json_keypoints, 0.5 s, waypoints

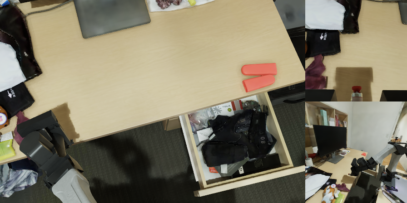R 341 246 78, 76 27 -59, 36 -93 4, 14. Camera 144 -25 999, 28 -2 -96, -7 -100 0
{"arm": {"points": [249.9, 214.0, 148.7, 335.3, 262.2, 77.5, 347.6, 230.5, 78.8]}}

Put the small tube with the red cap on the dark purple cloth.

{"arm": {"points": [237.9, 227.8, 144.1, 325.8, 269.3, 73.1, 332.8, 250.6, 73.5]}}
